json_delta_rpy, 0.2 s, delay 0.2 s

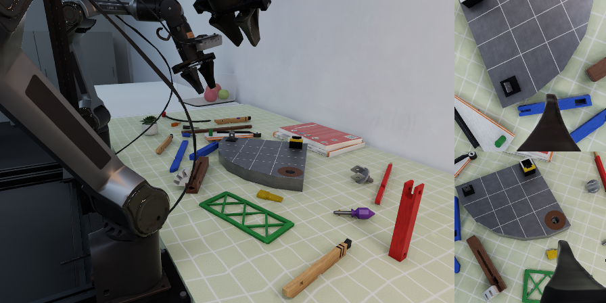R 248 -170 344, 62 28 -74, 40 -92 -1, 31. L 286 112 218, 32 -30 -90, -91 -36 -20, 40. Camera -46 -676 337, 42 84 -34, 89 -45 0

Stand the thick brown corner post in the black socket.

{"right": {"grip": 0.30}, "left": {"position": {"x": -4.6, "y": -12.7, "z": -21.8}, "rotation": {"roll": 1.8, "pitch": 1.7, "yaw": -7.3}, "grip": 0.41}}
